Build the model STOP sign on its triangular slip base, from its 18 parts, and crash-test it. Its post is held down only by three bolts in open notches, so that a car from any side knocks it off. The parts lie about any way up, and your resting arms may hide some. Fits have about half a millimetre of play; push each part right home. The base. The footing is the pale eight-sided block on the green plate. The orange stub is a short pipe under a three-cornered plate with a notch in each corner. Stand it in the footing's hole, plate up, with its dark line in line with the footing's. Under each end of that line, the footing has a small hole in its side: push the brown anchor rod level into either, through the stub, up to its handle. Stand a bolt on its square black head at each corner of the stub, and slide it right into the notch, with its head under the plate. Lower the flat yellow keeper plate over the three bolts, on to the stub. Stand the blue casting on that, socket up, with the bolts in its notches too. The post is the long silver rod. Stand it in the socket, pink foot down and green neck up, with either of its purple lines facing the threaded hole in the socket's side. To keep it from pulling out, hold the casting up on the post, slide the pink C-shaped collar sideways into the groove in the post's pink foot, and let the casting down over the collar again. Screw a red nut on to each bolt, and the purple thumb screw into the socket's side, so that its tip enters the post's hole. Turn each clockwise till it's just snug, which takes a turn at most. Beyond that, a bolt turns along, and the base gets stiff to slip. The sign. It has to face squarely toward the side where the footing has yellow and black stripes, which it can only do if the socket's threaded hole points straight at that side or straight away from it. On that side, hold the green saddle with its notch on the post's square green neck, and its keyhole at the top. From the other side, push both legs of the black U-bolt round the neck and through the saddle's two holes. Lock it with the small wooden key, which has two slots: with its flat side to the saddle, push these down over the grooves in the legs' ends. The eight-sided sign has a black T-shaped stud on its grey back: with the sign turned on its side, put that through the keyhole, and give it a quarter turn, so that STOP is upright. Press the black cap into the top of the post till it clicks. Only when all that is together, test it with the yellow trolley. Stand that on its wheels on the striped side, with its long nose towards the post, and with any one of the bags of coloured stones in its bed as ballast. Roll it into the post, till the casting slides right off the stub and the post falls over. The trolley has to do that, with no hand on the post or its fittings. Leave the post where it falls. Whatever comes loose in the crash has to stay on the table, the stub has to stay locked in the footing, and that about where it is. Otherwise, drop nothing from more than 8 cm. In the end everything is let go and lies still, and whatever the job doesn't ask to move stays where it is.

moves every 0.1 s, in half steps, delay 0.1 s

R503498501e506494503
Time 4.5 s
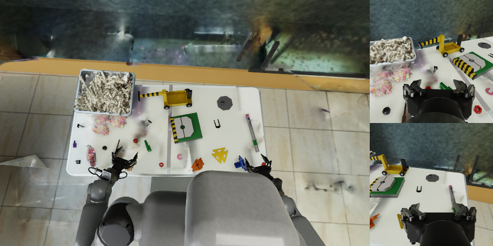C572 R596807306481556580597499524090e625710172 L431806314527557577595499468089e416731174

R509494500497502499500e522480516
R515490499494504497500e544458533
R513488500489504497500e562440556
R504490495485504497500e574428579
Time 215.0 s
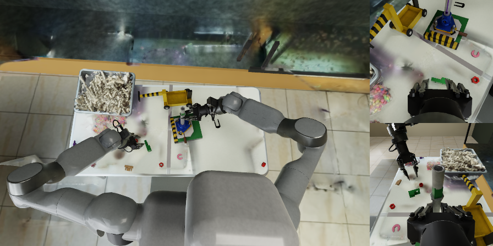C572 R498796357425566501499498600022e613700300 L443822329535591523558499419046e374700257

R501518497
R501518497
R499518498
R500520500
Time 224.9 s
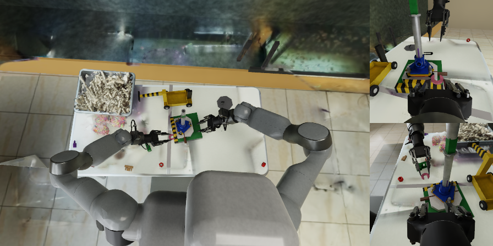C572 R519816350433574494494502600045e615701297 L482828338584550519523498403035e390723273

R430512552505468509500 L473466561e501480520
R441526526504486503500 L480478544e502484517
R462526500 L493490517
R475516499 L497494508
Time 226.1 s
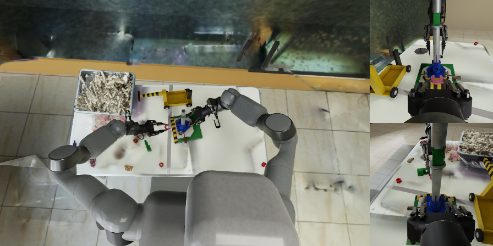C572 R504820358432571482474499596048e594710307 L477822349584550521525499403035e390720277

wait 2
R492510497499500503500
R484516495
R481520490
R486514494
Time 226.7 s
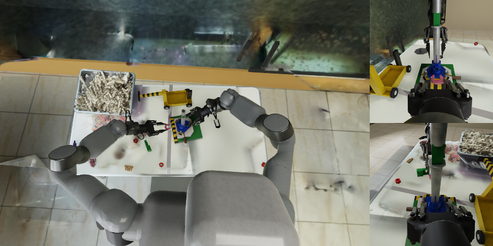C572 R503822358431570482474499596048e592712307 L477822349584549521525499403035e390720277

R489512497
R489510497
R488510495
R489512497
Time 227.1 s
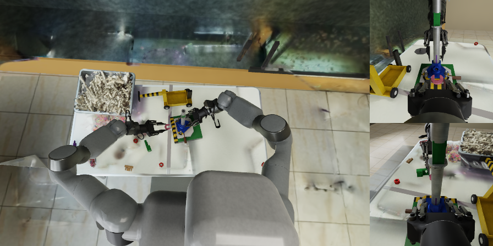C572 R500824357431570482474499596048e590713307 L477822349584549521525499403035e390720277

R489514497
R492510497
R496504497500500500460
R500502500500500500460
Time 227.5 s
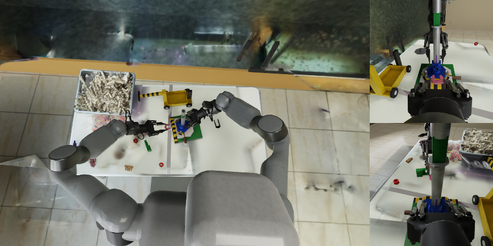C572 R499826357431570482474499596044e589715307 L477822349584549521525499403035e390720277

R500502500500500500461
R500500500500500500468
R500500500500500500468
R500500500500500500468
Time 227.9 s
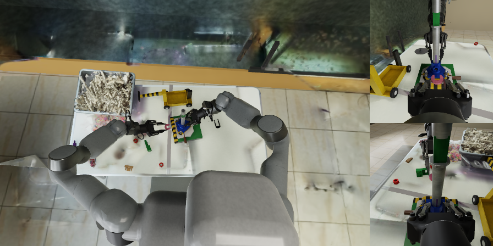C572 R498826357431570482474499596033e589715308 L477822349584549521525499403035e390720277

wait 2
R500500500
hold
R500488500
R500474500
R501462502
R502460504
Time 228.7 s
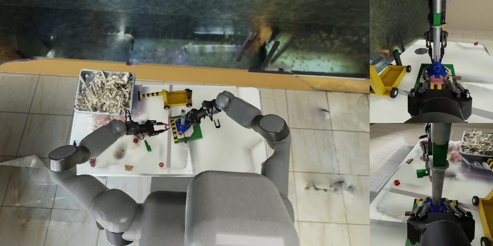C572 R498823356431570482474499596033e590713308 L477822349584549521525499403035e390720277

R502458504
R501454502
R500456504 L529516508501498502490
R500458504 L558534517
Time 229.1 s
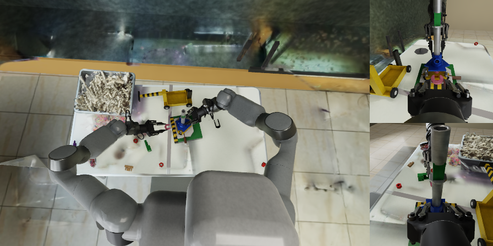C572 R499816356431570482474499596033e594708308 L478822350584550522526499403035e391721277

R499468503 L567540508
R499476503 L547544507
R499488503 L526540507
R500492504 L524534503
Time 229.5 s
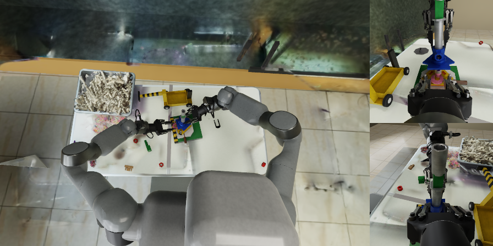C572 R499812356431570482474499596033e596705308 L490829353584550522526500403035e398727282

R499494503 L513526500
R499494503 L507520496
R499494503 L501510497
R499494503 L500506496
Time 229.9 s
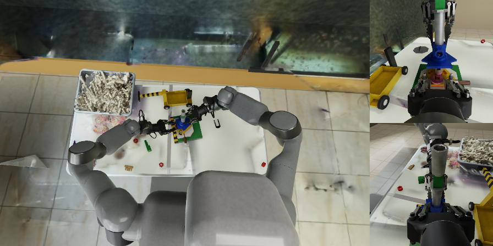C572 R499812356431570482474499596033e596705308 L493833354584550523526500404035e401730284

R499496503 L499504494
L499504494
L499504494
L500502496
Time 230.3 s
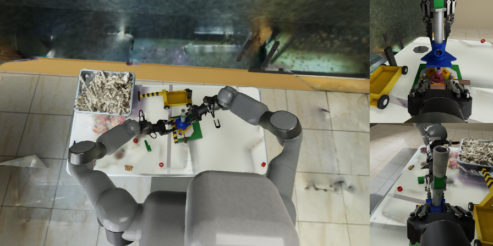C572 R499811356431570482474499596033e596704308 L493833354584550522526500403035e401730284

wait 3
L503502496
L503502494499500498490
L504502495
L502500499
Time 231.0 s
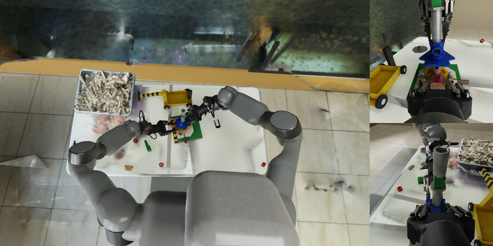C572 R499811356431570482474499596033e596704308 L493833353584550522526499403035e402730284

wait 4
L501498502
L502496504
L502496504
L502498504
hold
hold
hold
